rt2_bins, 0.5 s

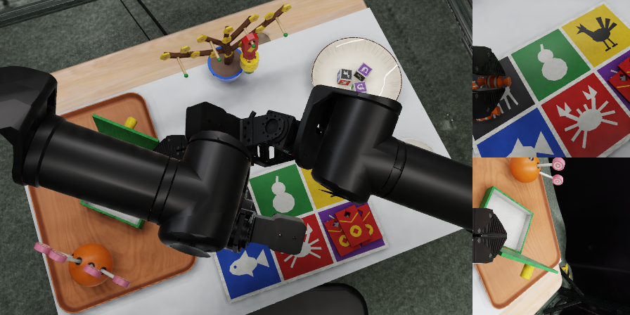R 354 165 135, 2 79 -62, 100 -2 0, 0. L 286 36 41, 33 -9 -94, -91 24 -34, 17. Camera 150 39 877, 26 0 -96, -1 -100 0

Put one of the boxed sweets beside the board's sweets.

0 128 128 128 128 128 128 255 131 127 119 128 128 128 255
